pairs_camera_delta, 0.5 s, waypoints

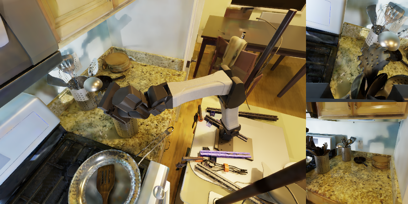R -148 48 608, -77 0 64, 32 -86 39, 33. Camera 704, 0 -67 -75

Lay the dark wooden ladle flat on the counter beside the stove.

position x=-5 y=+5 z=+0 rotation rx=+0.1 ry=-1.3 rz=-1.9 grip=+1
